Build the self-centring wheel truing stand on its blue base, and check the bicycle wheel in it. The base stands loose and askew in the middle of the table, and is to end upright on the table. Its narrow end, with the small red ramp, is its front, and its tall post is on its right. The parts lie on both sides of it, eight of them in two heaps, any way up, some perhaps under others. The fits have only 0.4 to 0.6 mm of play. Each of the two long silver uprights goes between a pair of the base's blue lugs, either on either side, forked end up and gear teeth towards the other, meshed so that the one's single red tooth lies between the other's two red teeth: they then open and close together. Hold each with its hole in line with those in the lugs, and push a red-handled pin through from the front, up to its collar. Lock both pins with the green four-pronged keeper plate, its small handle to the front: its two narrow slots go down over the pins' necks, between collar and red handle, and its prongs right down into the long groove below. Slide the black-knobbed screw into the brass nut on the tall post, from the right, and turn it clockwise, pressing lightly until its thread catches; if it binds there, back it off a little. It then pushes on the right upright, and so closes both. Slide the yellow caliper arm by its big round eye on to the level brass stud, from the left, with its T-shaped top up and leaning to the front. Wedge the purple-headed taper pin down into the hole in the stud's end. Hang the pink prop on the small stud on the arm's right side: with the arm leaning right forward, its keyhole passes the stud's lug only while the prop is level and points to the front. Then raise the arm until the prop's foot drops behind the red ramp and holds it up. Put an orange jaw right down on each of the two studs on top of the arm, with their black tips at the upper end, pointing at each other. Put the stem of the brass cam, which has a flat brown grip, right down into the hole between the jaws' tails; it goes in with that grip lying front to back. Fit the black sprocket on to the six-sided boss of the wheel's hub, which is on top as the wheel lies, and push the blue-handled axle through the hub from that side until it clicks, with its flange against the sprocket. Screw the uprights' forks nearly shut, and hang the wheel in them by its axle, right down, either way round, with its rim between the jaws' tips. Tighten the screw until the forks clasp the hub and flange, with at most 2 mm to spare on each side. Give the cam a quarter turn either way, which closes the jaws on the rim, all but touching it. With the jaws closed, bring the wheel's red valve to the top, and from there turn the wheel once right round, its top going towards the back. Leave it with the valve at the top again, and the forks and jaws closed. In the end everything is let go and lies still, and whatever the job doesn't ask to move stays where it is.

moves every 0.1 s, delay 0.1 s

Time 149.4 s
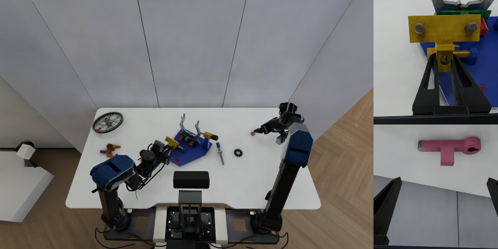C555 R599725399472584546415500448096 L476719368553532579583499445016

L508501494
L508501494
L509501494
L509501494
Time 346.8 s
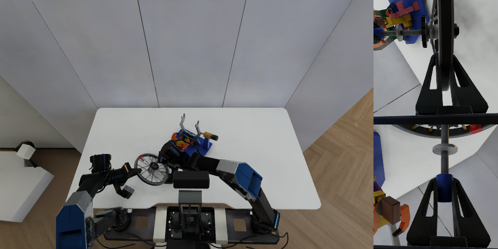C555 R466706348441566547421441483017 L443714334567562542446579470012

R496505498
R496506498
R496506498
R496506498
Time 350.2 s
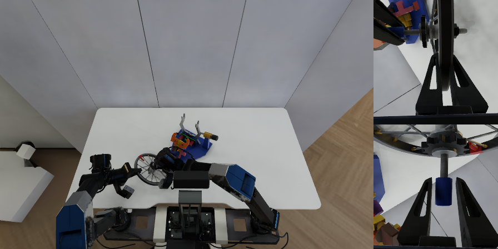C555 R462712345442565549420442484028 L443714334567562542446579470012

R518478485
R512484489
R506492496
R501500499
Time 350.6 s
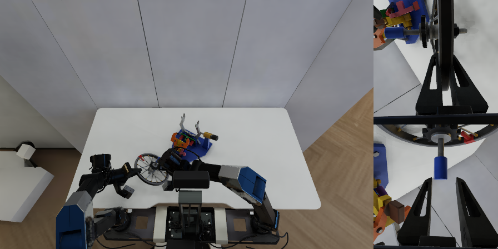C555 R467705341441564549421441483028 L443714334567562542446579470012

R501502500
hold
hold
R513495499494504504516 L500492500
R525488497489507509516 L500483500
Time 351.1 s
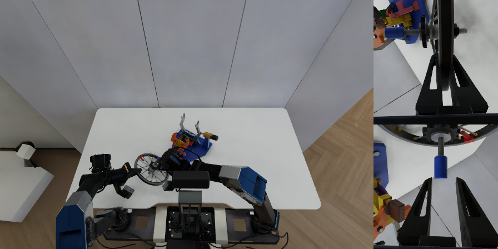C555 R468706340442566548421440487034 L443714333567562541446578469012

R533480498487509511510 L500472499499497500490
R534477499488510512500 L500465500499495499490
R531482499489509511500 L502457498499494498490
R529486499489508510500 L503454497497492498490
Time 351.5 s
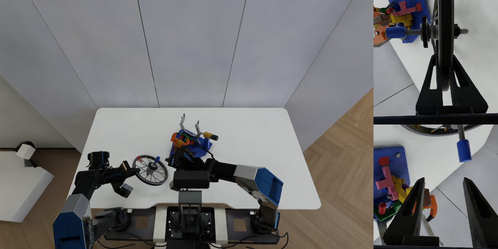C555 R480700339438565543431428509044 L443705331565566538450575456012

R521489500492506507500 L503462498499494499490
R521489501492507508500 L505462500499494498490
R524489500490508510500 L505459500494490497490
R520491501493506507500 L506465502498494498490
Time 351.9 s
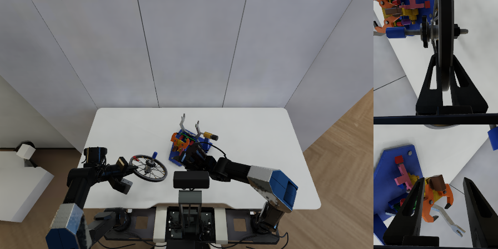C555 R487698338435564541439424523044 L443695329561569539457570443012

R520490502493506508500 L508466504499493498490
R523491501489508510500 L509464504495489497490
R529491502488510511500 L513457507496488495490
R528488503488510511500 L515458509496488494490
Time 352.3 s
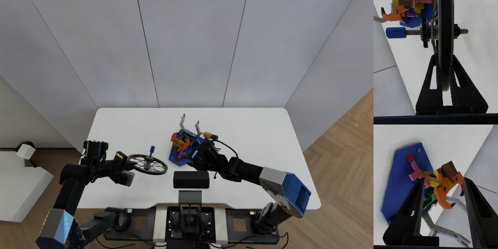C555 R497695338431561538454422542044 L445682329555573541472562426012

R527491504488510511500 L518463512496488494490
R527492505488510511500 L520466514496488494490
R526494505488510511500 L522469517497488493490
R525494506488510512500 L523472519497487492490
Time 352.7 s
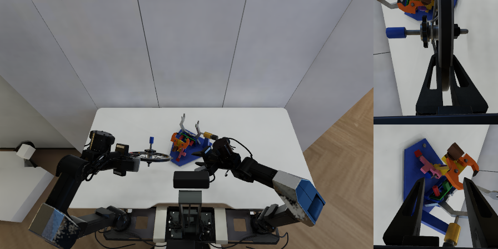C555 R506693339427558536472426562044 L451671333550574544494554416012

R524496506488510512500 L524475521497487491490
R524497507488510511500 L526478522497487491490
R523497508488510511500 L527481525497486490490
R522497509488510511500 L528484526498487490490
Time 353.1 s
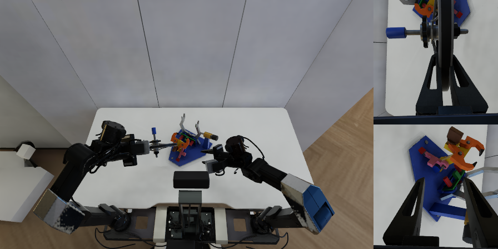C555 R515692340423552536493437577044 L458666340547574548518545413012

R521499509488511511500 L529487528499487489490
R520499509488511511500 L530488529499486488490
R519500510488510511500 L530491530498486488490
R518501511488510511500 L531493531499487488490
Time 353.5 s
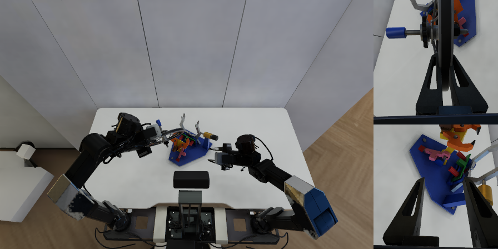C555 R521692343420548537510450586044 L466664348545572552539537416012

R517502512488510510500 L532496532499487487490
R516503512488510510500 L532498532499487486490
R510501509493506506500 L521496521501493491490
R508503509493506506500 L520497521502493491490
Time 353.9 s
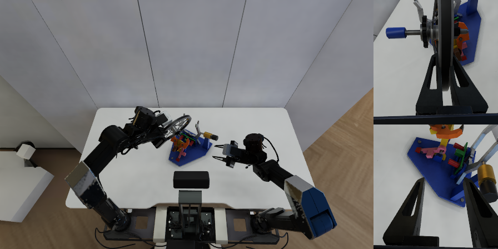C555 R527693347419543540528468591044 L477667359544570556560524423012

R509503510490507509500 L523498525501489488490
R508503509493506506500 L521497521502492490490
R508505510493506506500 L521503521500493490490
R507503511490507508500 L523502525500491487490
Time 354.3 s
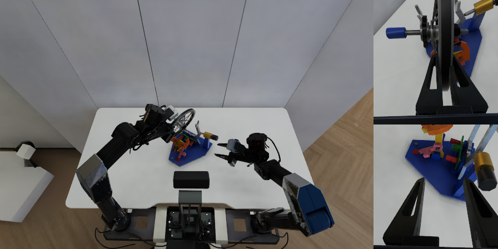C555 R530694350418539542538482591044 L484669366544566560571515432012

R507504510492506506500 L520502522501493490490
R506504510493506506500 L521505523500493490490
R505503511491507508500 L521507523499491489490
R505504510492506507500 L520506522500492490490
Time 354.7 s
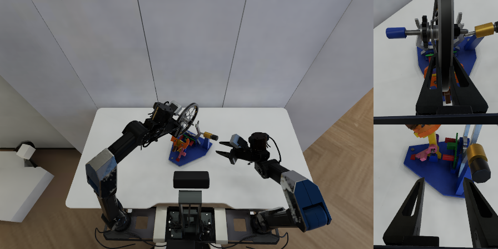C555 R532695354418536545548499588044 L490674374545563563581502441012

R505505512491506507500 L513500513502497494490
R505505515489508509500 L507491506504500496490
R504506518489509509500 L504485502505500496490
R503506515490508508500 L503484502504500496490
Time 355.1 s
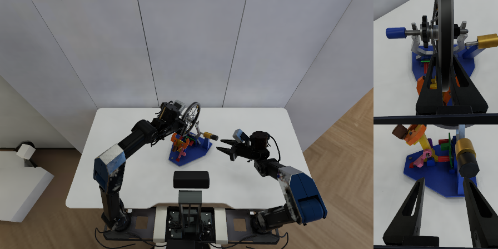C555 R533696359419533548555518581044 L493678377544563564582500443012

R502505512492506506500 L503485502504500496490
R502503508496503503500 L503485502504500496490
R501502507497503503500 L502488501504500497490
R501501508496504504500 L501491500
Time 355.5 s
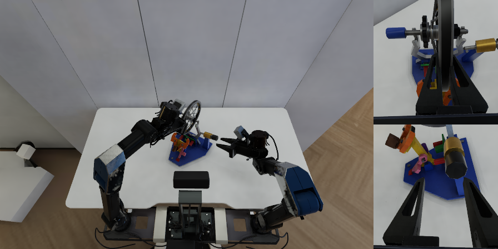C555 R534698362419531550558529576044 L494675377545561565582499443012

R500502508496504504500 L500495500
R500503508496503504500
R500503508495503504500
R500502506497502503500
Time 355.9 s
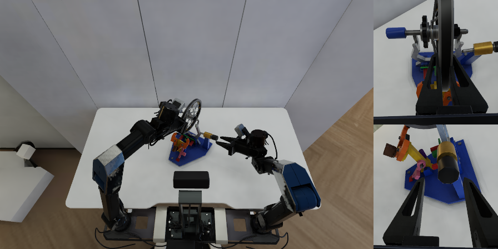C555 R534699365420530552560537571044 L494674377546559566582499443012

R501500504
R501499502
hold
hold
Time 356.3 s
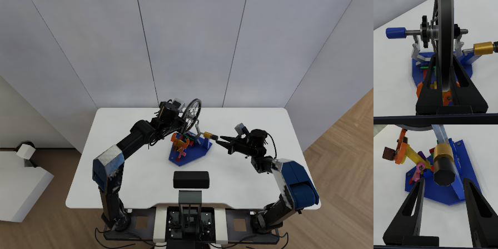C555 R534699366420529552560538570044 L494674377546559566582499443012

hold
L501502500499499501490
L501504501499498503490
L502504500
L502504499
L501505499
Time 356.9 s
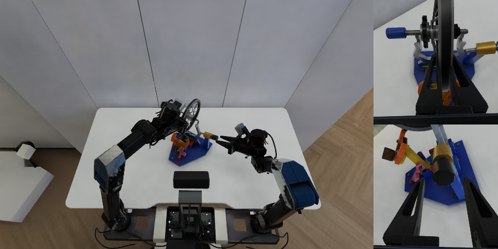C555 R534699366420529553560538570044 L494674377543561567583501445012

L500505499
L500507499
L500507500
L500506500
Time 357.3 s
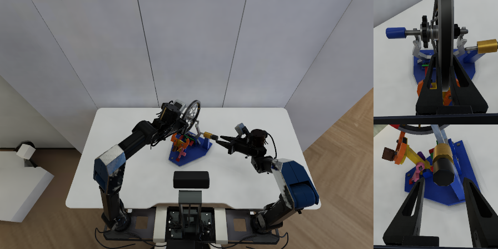C555 R534699366420529553560538570044 L494677377543561566583501445012

L501507499
L500507499
L500507499
L500507499
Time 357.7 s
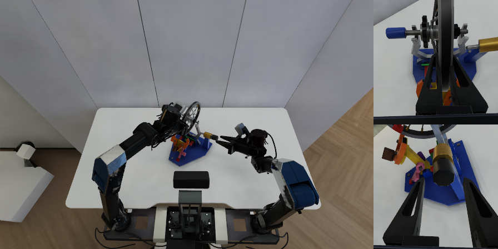C555 R534699366420529553560538570044 L494679377543561566583501445012

L500507500
L500507499
L501507500
L500507500
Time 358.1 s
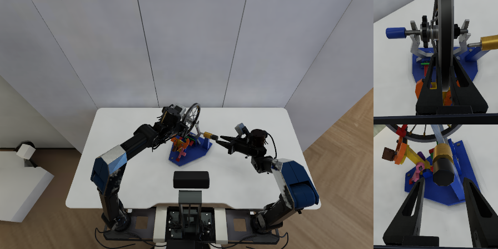C555 R534699366420529553560538570044 L494681377543561567583501445012

L500508499
L500507499
L500507499
L500507499
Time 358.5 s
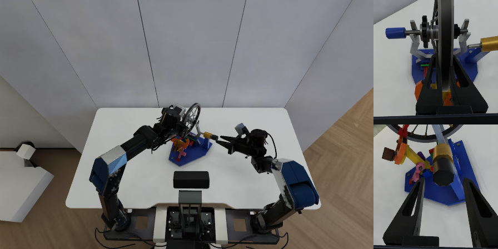C555 R534699366420529553560538570044 L494682377544559567583501445012

L500507499
L500506499
L500506499
L500506499
L500506499
L500505499
L500504499
L500502499
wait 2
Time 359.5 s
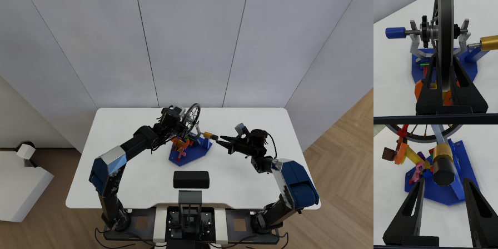C555 R534699366420529553560538570044 L494682377544560567583501445012

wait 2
L500500501
L500500501500500500514
L500501501500500500514
L500501501500500499512
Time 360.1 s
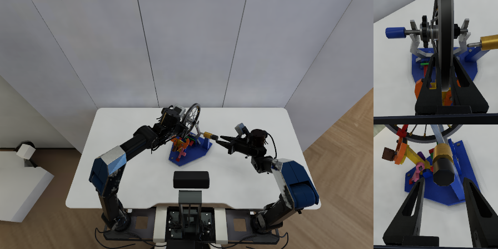C555 R534699366420529553560538570044 L494682377544560567583501445017

hold
hold
hold
hold
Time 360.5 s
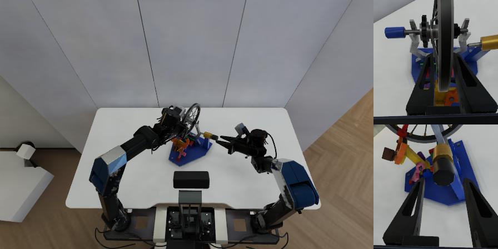C555 R534699366420529553560538570044 L494682377544560567583501445023

L498496497
L496493493
L493489489
L491484486
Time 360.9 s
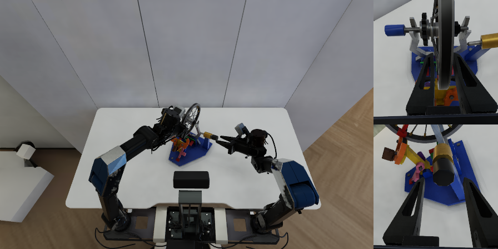C555 R534699366420529553560538570044 L493682376543561566584500445023

L494488490
L498491495
L500496499
L500498499
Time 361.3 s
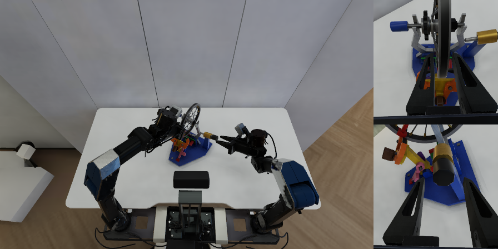C555 R534699366420529553560538570044 L491678373544560567583500445023

hold
hold
R495501503501500499492
R491502505501500499492
R489503505501499499495
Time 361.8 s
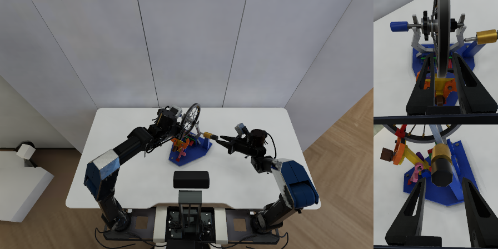C555 R533700367421530553561538570037 L491678373544560567583500445023

R490502504
R491501504502499499500
R492501504
R492500504
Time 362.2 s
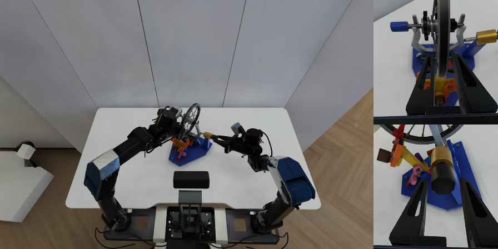C555 R530701369421530553561536571037 L491678373544560567583500445023

R493500503
R495500502
R498499501
R499499500501499500463
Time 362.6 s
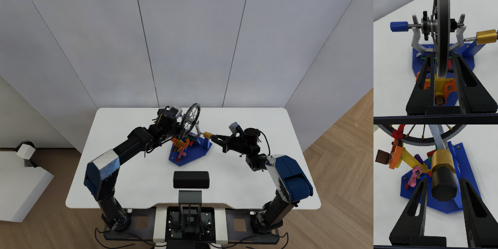C555 R529701369421530553561536571037 L491678373544560567583500445023

R499498500501499500463
R499499500501500500477
R499499500501500500477
R500499501501500500477
R499499501488505508490
R499499501474509517490
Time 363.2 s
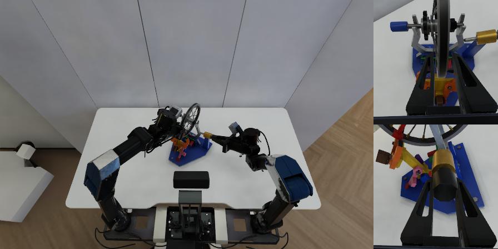C555 R529701369420530553560544567024 L491678373544560567583500445023

R499499501470511519490
R499499501470511519490
R500499501470512519490
R500499501470512519490
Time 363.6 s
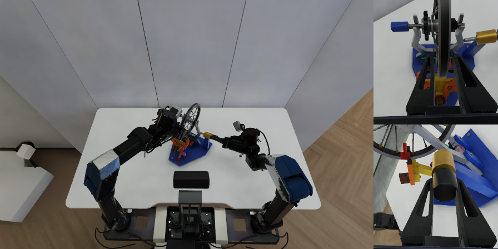C555 R528701369420530552549582528024 L491678373544560567583500445023

R500500502474510517490
R500500502477509515490
R500500502478509515490
R500500501478509514490
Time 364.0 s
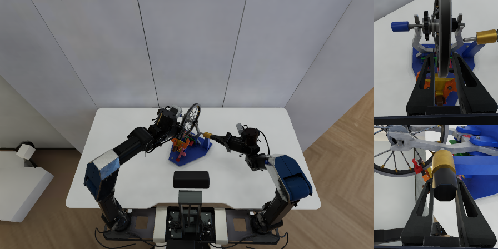C555 R528701369420530552528595489024 L491678373544560567583500445023

R500500501478509514490
R500500502477509514490
R501501502487506508490
R501501502497502502490
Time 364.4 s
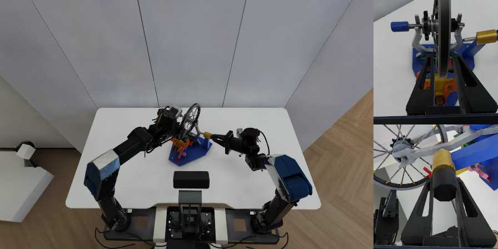C555 R528701369420529552508592461024 L491678373544560567583500445023

hold
hold
hold
hold
R501500500
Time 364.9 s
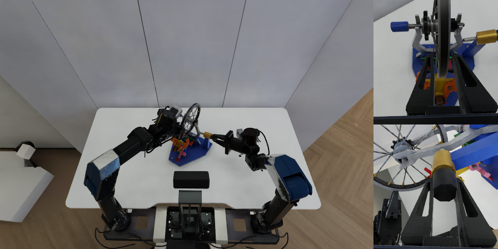C555 R528701369420529552508592461024 L491678373544560567583500445023

hold
R501500500500500500519
R500500500500500500519
R500500499500500500516
hold
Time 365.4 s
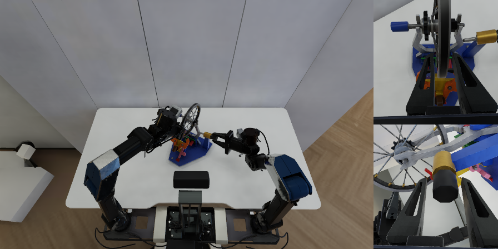C555 R528701370420529552508592462041 L491678373544560567583500445023

hold
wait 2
R505499496
R509497494
R510496494
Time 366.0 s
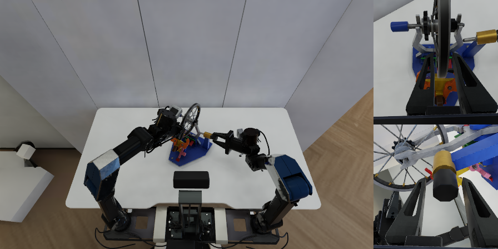C555 R529700369420529552508592462041 L491678373544560567583500445023

R507497496
R506499496
R506499495
R507498495
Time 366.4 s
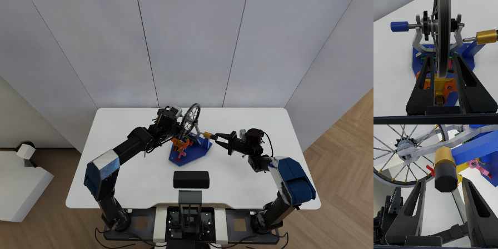C555 R532700367420529553508592462041 L491678373544560567583500445023

R507497495
R507498496
R504499497
R502500499
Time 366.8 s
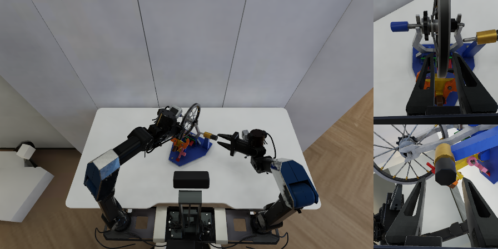C555 R534699366420529553508592462041 L491678373544560567583500445023

hold
hold
R499501501506498495495
R496501503512496491495
R494501503514495491500
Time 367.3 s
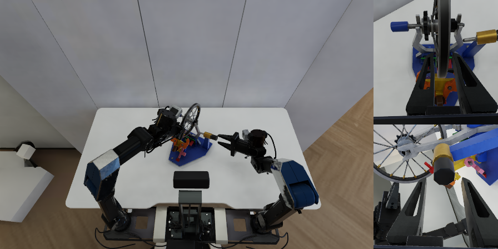C555 R534699366420530553515594470037 L491678373544560567583500445023

R493501503515494491500
R494503503515494491500
R494504504515494490500
R494503504515494490500
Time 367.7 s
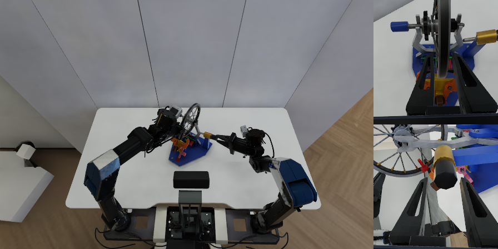C555 R532700367420529553530595493037 L491678373544560567583500445023

R494503504514494491500
R494502504514494491500
R494502504515495491500
R494502503515495491500
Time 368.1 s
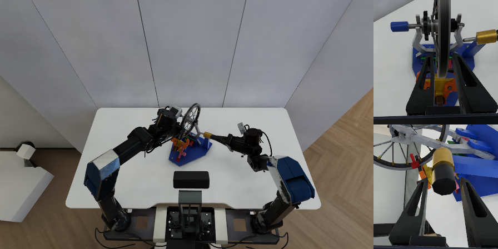C555 R530700369420529553543589515037 L491678373544560567583500445023

R494503503515494490500
R496503502508496494500
R498501501
R499500500500500500463
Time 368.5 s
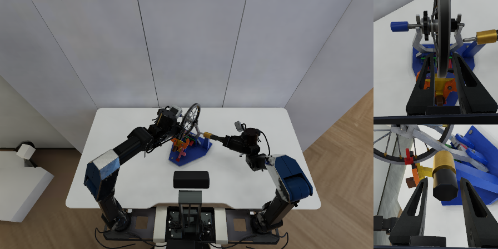C555 R528701369420529552549582529037 L491678373544560567583500445023

R499500501500500500463
R499500501500500500477
R499500500500500500477
R499500500500500500477
R499500500492503505490
R499500500483506510490
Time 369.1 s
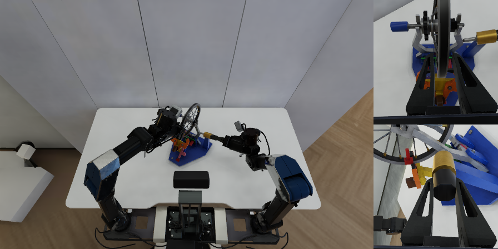C555 R528701369420529552548583527024 L491678373544560567583500445023

R499500500479508513490
R499501500478508514490
R499501500478508514490
R499501500477508514490
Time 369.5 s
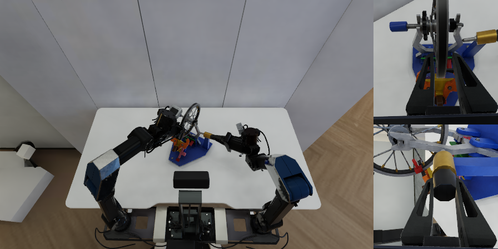C555 R528701370420530552529595491024 L491678373544560567583500445023

R499501500477508515490
R499501500477508515490
R499501500487505508490
R499501500497501502490
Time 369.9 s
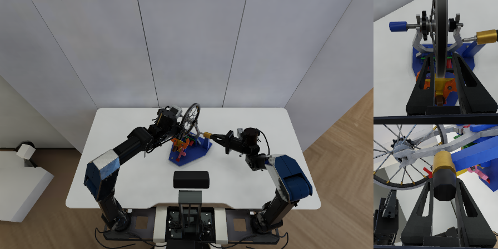C555 R528701370420529552509592462024 L491678373544560567583500445023

hold
hold
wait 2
R500501500
R501500499
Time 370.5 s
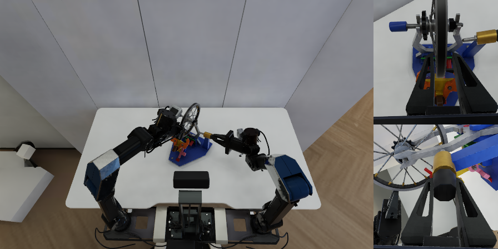C555 R528701370420529553509592462024 L491678373544560567583500445023

R501500499500500500519
R501500500500501499519
R501500500500501500516
hold
hold
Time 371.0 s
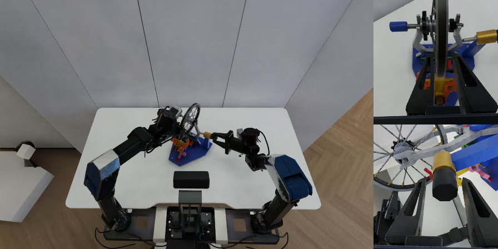C555 R528701370420529553509592462041 L491678373544560567583500445023

hold
hold
R506498497
R509497494
R511496494
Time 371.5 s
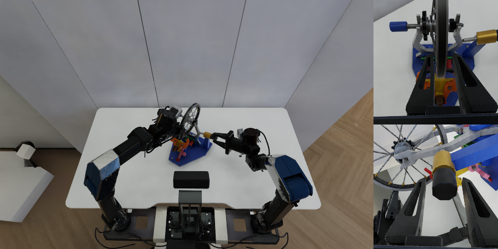C555 R529701369420529553508592462041 L491678373544560567583500445023

R508497496
R506497497
R506497496
R507496496
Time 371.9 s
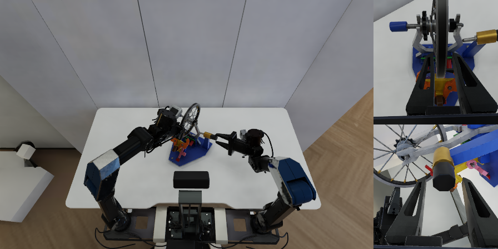C555 R532700367420529553508592462041 L491678373544560567583500445023

R508497496
R507497496
R504498497
R502499499
